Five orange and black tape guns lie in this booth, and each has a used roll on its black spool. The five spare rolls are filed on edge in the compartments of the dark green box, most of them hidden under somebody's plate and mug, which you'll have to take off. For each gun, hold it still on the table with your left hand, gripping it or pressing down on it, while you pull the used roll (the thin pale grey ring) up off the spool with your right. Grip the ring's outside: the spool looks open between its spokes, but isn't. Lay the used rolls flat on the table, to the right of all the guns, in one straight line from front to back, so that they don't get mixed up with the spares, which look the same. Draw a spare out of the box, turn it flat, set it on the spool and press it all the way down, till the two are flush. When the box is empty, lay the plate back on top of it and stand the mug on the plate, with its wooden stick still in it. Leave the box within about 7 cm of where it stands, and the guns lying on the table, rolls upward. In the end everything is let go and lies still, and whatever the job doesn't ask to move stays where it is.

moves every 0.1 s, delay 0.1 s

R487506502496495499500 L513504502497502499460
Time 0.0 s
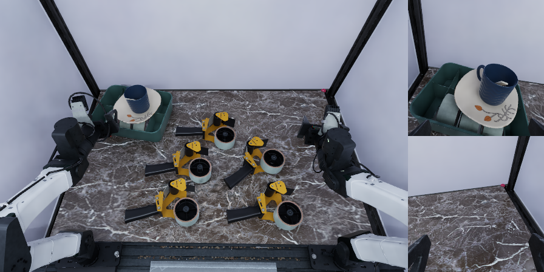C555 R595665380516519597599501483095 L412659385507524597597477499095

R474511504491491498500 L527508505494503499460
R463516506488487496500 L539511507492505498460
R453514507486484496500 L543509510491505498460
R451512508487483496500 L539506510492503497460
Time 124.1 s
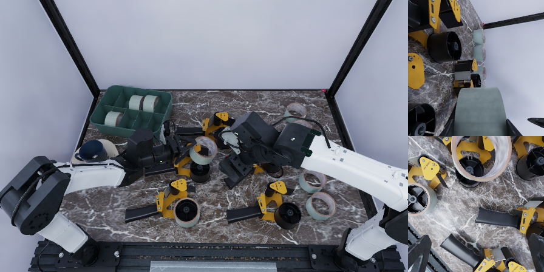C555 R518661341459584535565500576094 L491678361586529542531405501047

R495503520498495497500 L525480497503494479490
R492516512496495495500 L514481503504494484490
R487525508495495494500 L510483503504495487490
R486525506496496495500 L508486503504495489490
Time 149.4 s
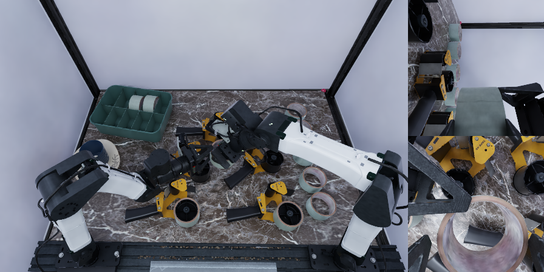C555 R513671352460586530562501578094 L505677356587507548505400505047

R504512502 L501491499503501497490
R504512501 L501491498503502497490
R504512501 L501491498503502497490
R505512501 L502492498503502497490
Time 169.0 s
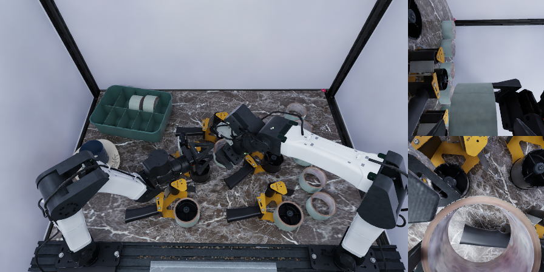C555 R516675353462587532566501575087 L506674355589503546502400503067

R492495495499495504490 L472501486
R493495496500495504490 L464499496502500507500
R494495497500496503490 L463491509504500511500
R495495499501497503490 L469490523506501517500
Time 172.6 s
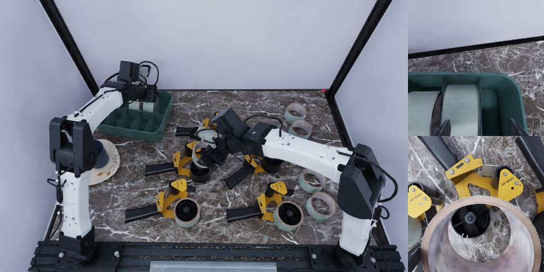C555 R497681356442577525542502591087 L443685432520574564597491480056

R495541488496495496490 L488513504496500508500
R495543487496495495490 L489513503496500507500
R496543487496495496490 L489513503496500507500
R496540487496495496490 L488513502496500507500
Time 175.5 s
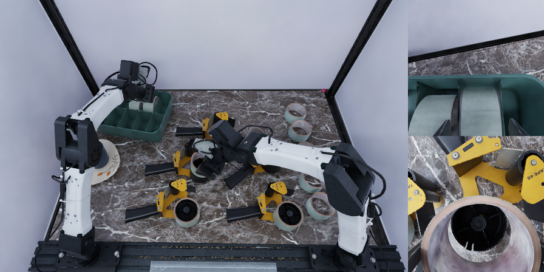C555 R495693353442579520537504593087 L438689435513577562598500479056

hold
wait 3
R500505500 L502501500
R500509500 L503502499
R499512500 L502503499
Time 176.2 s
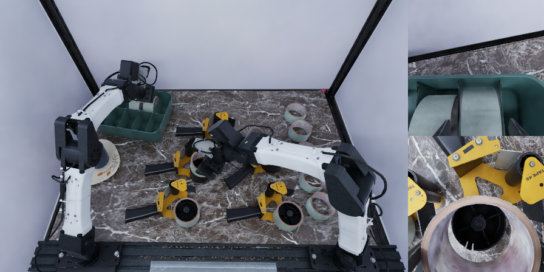C555 R495693353442579520537504593087 L438689435513577563598500479056

R498514500 L501505499
R496514502 L500507499
R494515502 L500510498
R492517503499501499490 L500514497
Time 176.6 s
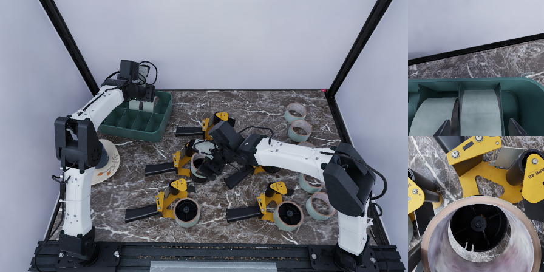C555 R495694353442579520537504593087 L438688436513576564598500479056

R490519503 L500518496
R491524502497501495490 L500519496
R492526502496501493490 L500518497
R492524501496500492490 L500518498
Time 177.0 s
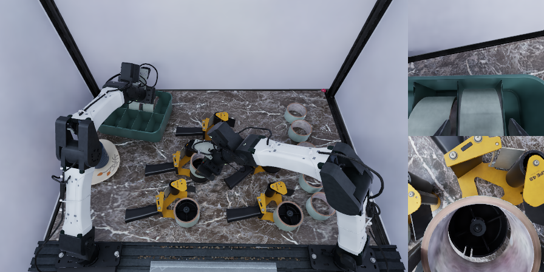C555 R494696354442579520537504593087 L438691435513576563598500479056

R495525499495500490490 L500518498
R498528498496501490490 L500516498
R498530498496501491490 L500514497
R499530498498501493490 L500511497
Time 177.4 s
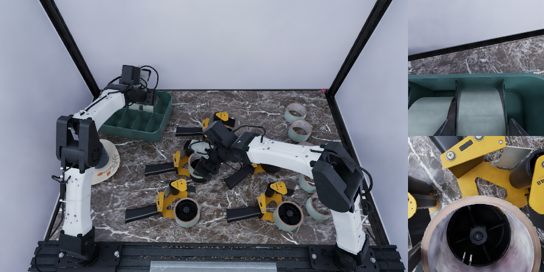C555 R493698354445582517536505593087 L438693436513576564598500479056

R498529499498501494490 L500510497
R498527499499501495490 L500509497
R498529499499501495490 L500509496
R498529499499501495490 L500509496
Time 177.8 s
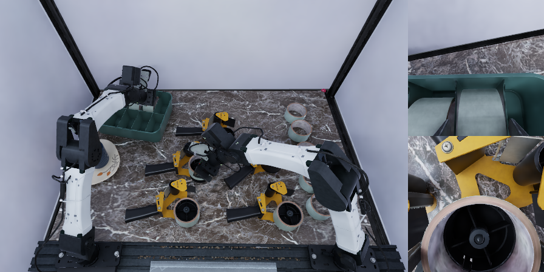C555 R493701354446583516536505593087 L438694436513576564598500479056

R498530499499501496490 L499507497498500500475
R498531499499501496490 L500502499499500500475
R499530499499501496490 L500500500500500500484
R499528499499501496490 L501500500500500500485
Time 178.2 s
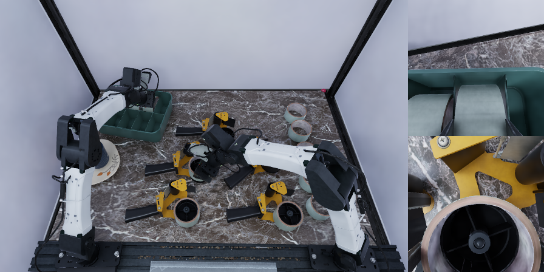C555 R493703354447583516537505593087 L438696435513577563598500479047

R499526499499501496490 L500500500500500500485
R499524499499501497490
R499524499499501496490
R499521499499501497490
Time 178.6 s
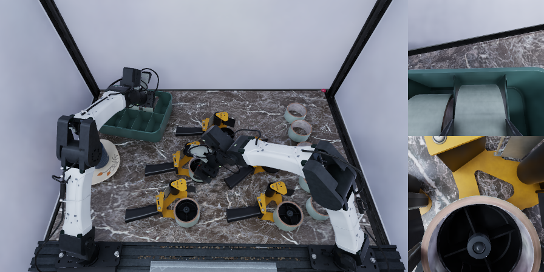C555 R493706354448584516537505593087 L438696435513577563598500479047

R500513499
R502508499
R502507499
R501507499
R502507499
R502505499499501498514 L500485500502500499490
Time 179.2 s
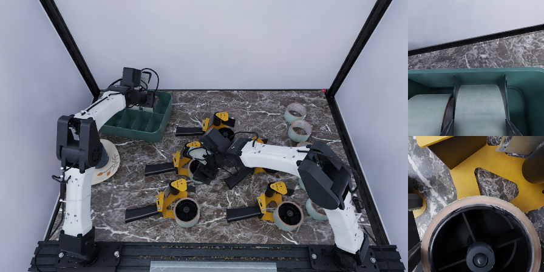C555 R492708354448584516536505593087 L438696435513577563598500479047

R502502499499501498508 L500469499504500499490
R502501499499501498507 L500462499505500499490
R502496498 L500447498507500498490
R501490498 L499433497509500498490
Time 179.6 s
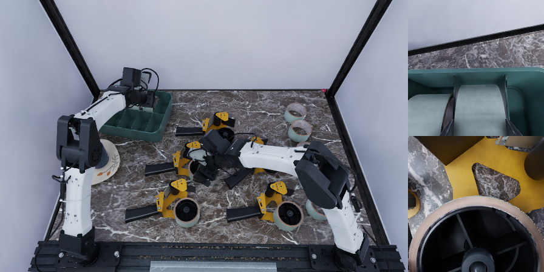C555 R493710354450585516537504593093 L438696435513577563598500479047

R501489497 L499425498510500498490
R501489497 L500414499513500497490
R501489497 L500426500512500497490
R501489497 L500428498511500497490
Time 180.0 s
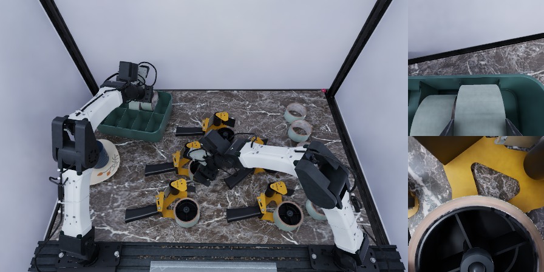C555 R493711354450585517537504593093 L438686434514574566598500479047

R501489497 L500436497509500498490
R501489497 L500446497508500498490
R501489498 L500453496507500498490
R499488500 L509458484504500493490
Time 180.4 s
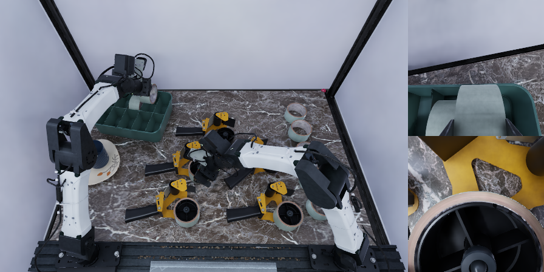C555 R493711353452586516538504593093 L438677435514571569598500479047

R498487501 L519459474503501488490
R497486502502500503500 L529459464501501483490
R496487502502499503500 L537460459501502479490
R497491502 L543462461501502476490
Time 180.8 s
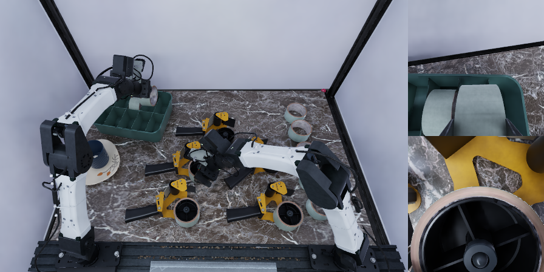C555 R494709353452586515538505592093 L440675428517573567598494481047

R498498501 L543467462501502474490
R499502500 L542471464501502473490
R500503500 L541472465501502472490
R500503499 L542471466501502471490
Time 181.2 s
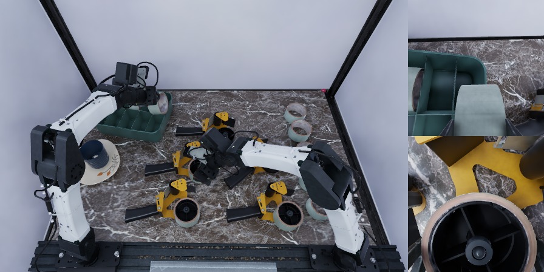C555 R493707354450585517538504592093 L450675416531572562595474483047

R500503500 L543470466502502470490
R507491497 L545472464501503469490
R514479495 L548476461499505469490
R522468493 L547475464500504469490
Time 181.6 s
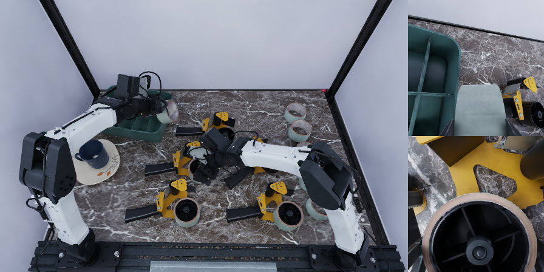C555 R493706353450585516538504593093 L459676405545567559587453486047

R529462491 L544471466501503469490
R533465491499501498500 L542468467502502469490
R536473490498502496500 L542467467502503469490
R538479491497504494500 L542466467502503469490
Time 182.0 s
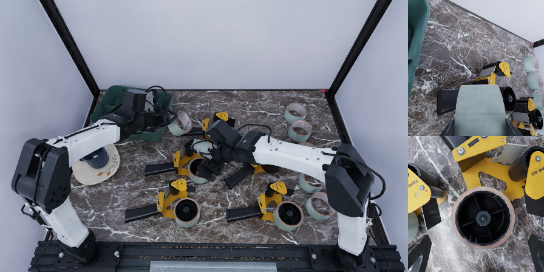C555 R497691351446582519537503593093 L470679393559559554575434491047

R539481491496507493500 L541467467501503469490
R539480493496510493500 L541468466501503469490
R540479493497512493500 L541467466501503468490
R540478495497514492500 L540467466502502468490
